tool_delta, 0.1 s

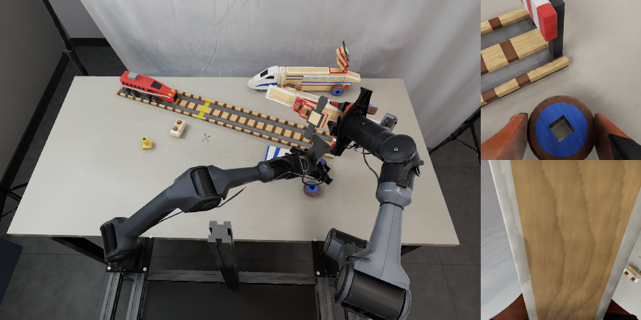R 219 572 469, -34 43 84, -31 79 -53, 31. L 246 858 482, 54 72 43, 64 -2 -77, 51. Camera 903, -1 86 50, 100 2 0

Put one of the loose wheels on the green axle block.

R500500500500500500486 L519464476500499485487
